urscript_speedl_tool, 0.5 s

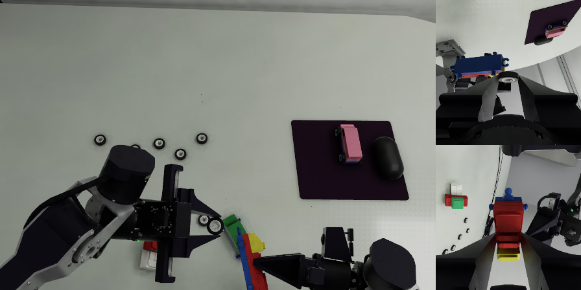R 75 673 134, -98 9 19, -13 -96 -25, 31. L -2 623 181, 79 61 11, 5 -24 97, 27. Camera 885, 1 89 46, 100 -1 0

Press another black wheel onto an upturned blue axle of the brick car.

speedl(in_tool([0.000, 0.000, 0.000, 0.00, 0.00, 0.00]), a=5) # right
rq_move(207) # right
speedl(in_tool([-0.025, -0.022, 0.035, 0.00, 0.00, 0.00]), a=5) # left
rq_move(213) # left
